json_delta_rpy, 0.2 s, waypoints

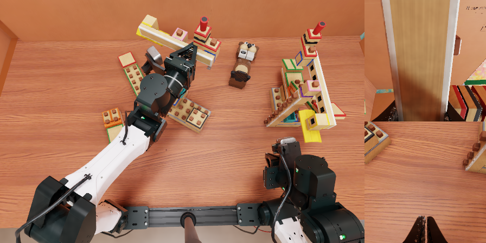R 163 -222 185, 67 10 -73, 15 -99 0, 0. L 426 -4 335, 86 -51 8, -7 5 100, 31. Camera 60 34 796, 34 -1 -94, -3 -100 0

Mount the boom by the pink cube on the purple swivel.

{"left": {"position": {"x": -0.2, "y": -5.2, "z": -31.5}, "rotation": {"roll": 2.4, "pitch": 1.4, "yaw": 0.1}, "grip": 0.00}}
